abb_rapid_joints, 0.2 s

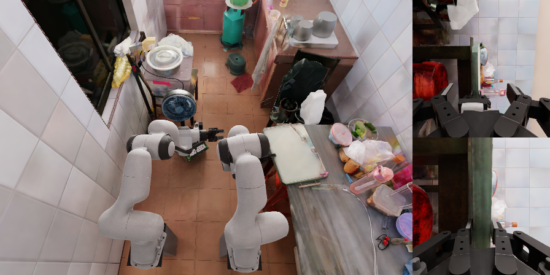R joints 13 52 -9 -123 -95 98 40, 486 -466 13, 23 -97 0, 0 0 100, 25. L joints -4 64 -14 -88 -98 108 19, 624 -145 39, 9 -100 0, 0 0 100, 75. Camera -131 -38 1259, 51 0 -86, 3 -100 2
T_ROB_R: MoveAbsJ [13.4,51.7,-8.9,-122.8,-94.8,97.7,39.9], vmax, fine, tool0;
T_ROB_R: g_MoveTo 24.8;
T_ROB_L: MoveAbsJ [-3.6,63.9,-13.8,-87.6,-97.6,107.8,18.8], vmax, fine, tool0;
T_ROB_L: g_MoveTo 74.9;

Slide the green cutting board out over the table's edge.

T_ROB_R: MoveAbsJ [15.8,50.8,-6.5,-124.3,-90.7,95.5,39.8], vmax, fine, tool0;
T_ROB_R: g_MoveTo 0.1;
T_ROB_L: g_MoveTo 75.0;
